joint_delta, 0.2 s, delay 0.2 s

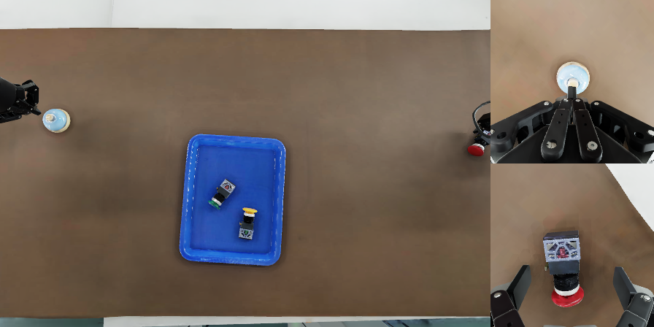R joints -56 32 37 -101 -24 123 38, 595 -665 30, -2 -1 -100, -71 -71 2, 87. L joints 0 25 5 -93 -2 119 -32, 668 518 94, -1 0 -100, 68 -73 -1, 1. Camera 446 5 866, 11 -1 -99, -1 -100 1

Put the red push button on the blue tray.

R503514497500495521502460 L500500500500500500500499
